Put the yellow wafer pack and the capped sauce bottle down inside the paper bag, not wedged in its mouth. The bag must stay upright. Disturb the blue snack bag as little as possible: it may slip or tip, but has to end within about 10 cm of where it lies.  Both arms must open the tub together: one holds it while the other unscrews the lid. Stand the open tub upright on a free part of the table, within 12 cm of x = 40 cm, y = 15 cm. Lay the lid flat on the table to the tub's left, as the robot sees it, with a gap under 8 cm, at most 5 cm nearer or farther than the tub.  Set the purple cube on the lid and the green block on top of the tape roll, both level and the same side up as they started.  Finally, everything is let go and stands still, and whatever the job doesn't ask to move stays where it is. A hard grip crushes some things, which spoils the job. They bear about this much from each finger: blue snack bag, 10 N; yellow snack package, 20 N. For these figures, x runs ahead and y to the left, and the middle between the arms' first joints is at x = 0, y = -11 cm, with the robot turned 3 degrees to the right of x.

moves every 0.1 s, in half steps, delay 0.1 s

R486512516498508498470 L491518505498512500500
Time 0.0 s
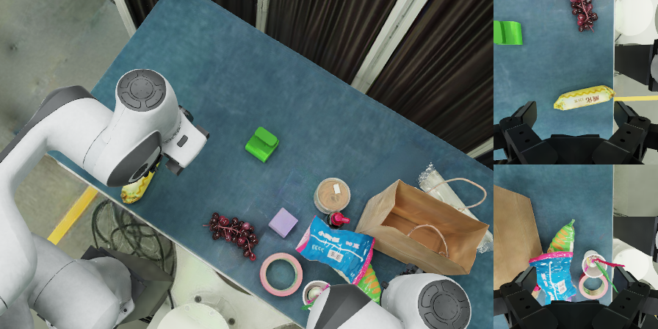C578 R563765246503600500441502419085e491683150 L459769319497600498439497420085e391683225

R472522532495514497470 L481536511498526498500
R457536552492524497471 L474550514496534499500
R446550566490528497485 L468562517496536499500
R442562575488530498500 L468566517496536501500
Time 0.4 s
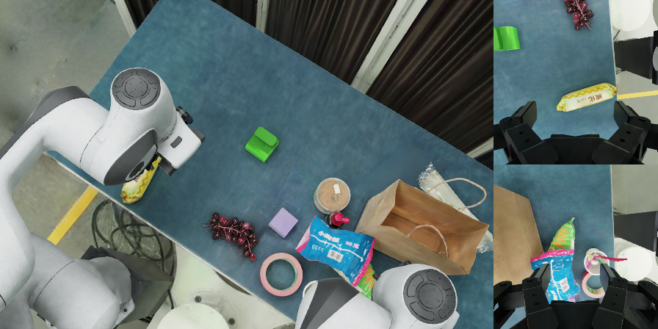C578 R561765248505600499437502422056e490683151 L458770319498600498433497426085e390683225

R458552560492524501500 L480552513496528501500
R462552564492524501500 L482550513496528503500
R465550569492528501500 L482552515496530503500
R461552580490532501500 L478558517496534503500
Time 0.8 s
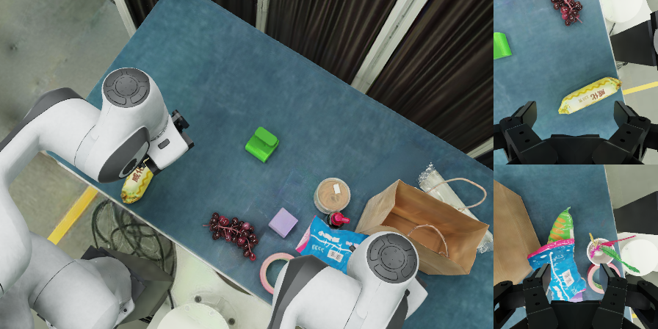C578 R553773257508599493427501432055e493680159 L454777321499600496421497439085e390682227

R467542567492526501500 L482550515496526503500
R472546575490526501500 L480552515496528503500
R479550580490530501500 L478554515496530503500
R481556585488534500500 L474560518496534501500
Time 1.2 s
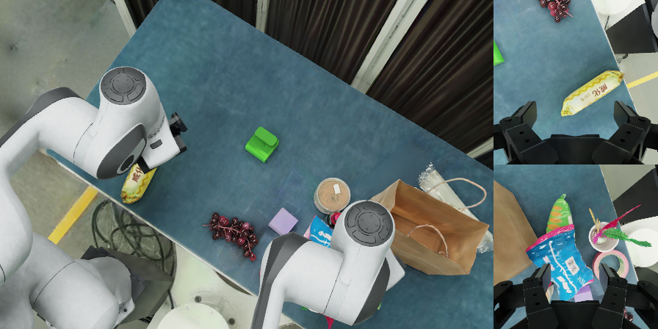C578 R548779265508599488419500442055e497677169 L451783323499600495413497450085e390681231

R493562594488534500500 L472564518496536501500
R505564598486534498500 L472566518496538501500
R514566601486534498500 L472566516496538503500
R517552576488526498500 L479552511496528503500
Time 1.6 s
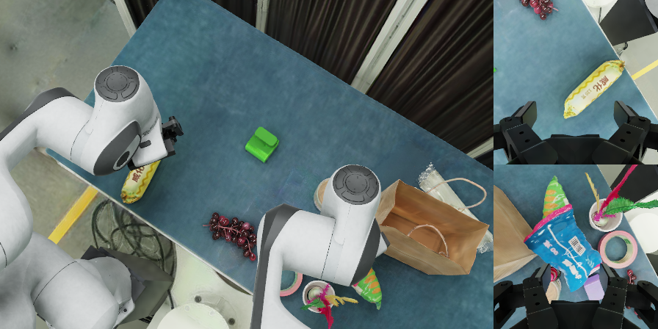C578 R545785277507598482410499457055e505675183 L447790325500600493406498466085e391679235

R523554576488526500500 L479552511496528503500
R526554573488528498500 L478552513496530503500
R531556579485532496500 L474558516496534503500
R523544561487524496500 L479550511498526502500
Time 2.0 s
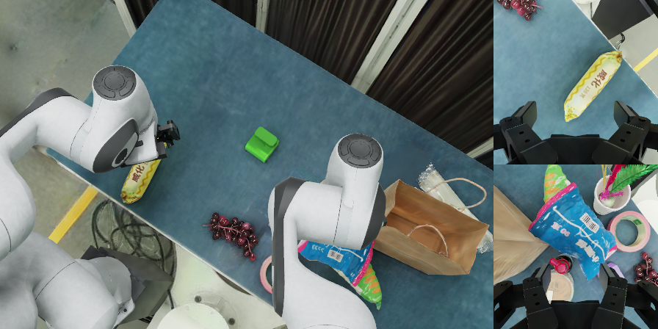C578 R547791286505597478405498467055e515676196 L445795326500600492403498478085e392678239

R522558556488526498500 L477556511496530503500
R521572550485530496500 L477562511496534503500
R520572542485530494500 L477560511496534503500
R516576528485528494500 L473572512496540503500
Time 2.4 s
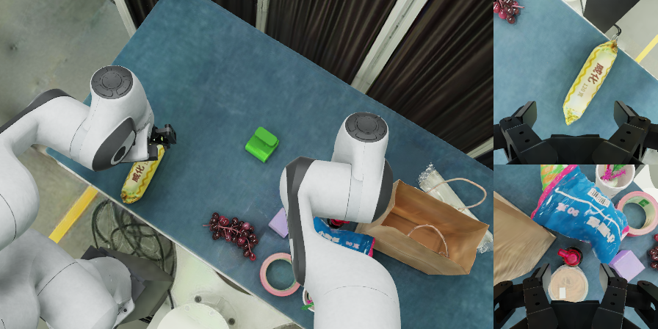C578 R551799294503596473401498483055e526681208 L442801328499600491400499494085e394677244

R512578514485526496500 L471580512494546503500
R507558507489520495500 L475568509497536505500
R506536503491512495500 L476566505497534505500
R505516505495506495500 L480562505497532505500
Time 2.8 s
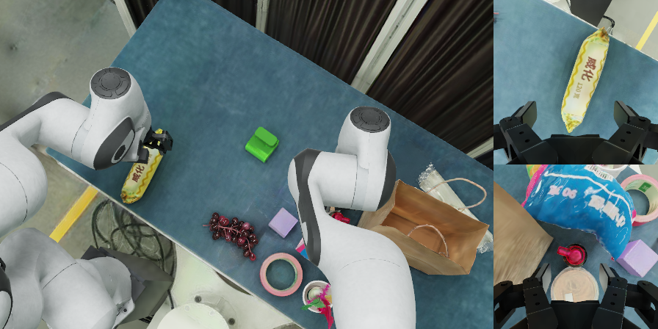C578 R552808296500595468400498495055e532686216 L439809330499599489401500512085e398676251

R505506505497502494500 L484558502496532503500
R505502505497500494500 L484552502496528503500
R505504503497500494500 L488546500496524503500
R504504501 L490540499498520502500
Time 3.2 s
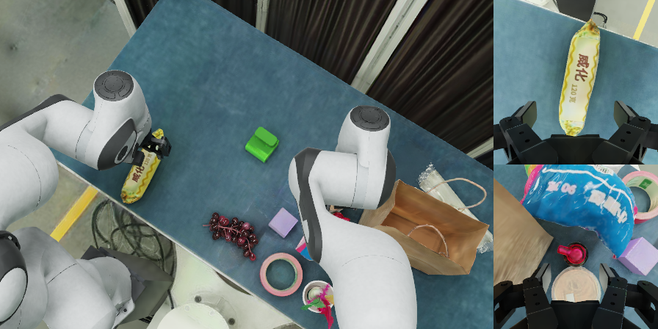C578 R552810297500594467400499497055e532687217 L437816330497599488404500527085e402675257

R502506502 L492538499498516502500
R502506502 L494536497498514502500
R502506502 L493536495498514502500
R502504502 L493536495496514501500
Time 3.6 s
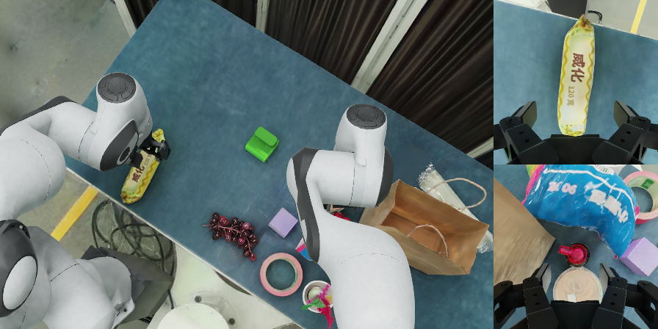C578 R552810297502594466400501497055e532687218 L437819330496599488406500535085e405675261

L493532495496512501500
L494526497498508500500
L497520496
L497516496
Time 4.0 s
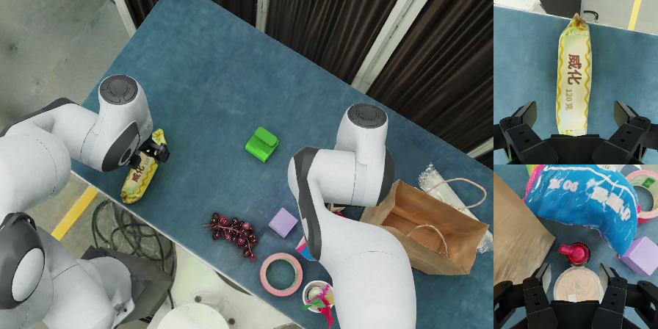C578 R553811297501594466400500497055e533687218 L436821330494599488408500540085e407675263

L499514496
L499514496
L499514496
L499512496
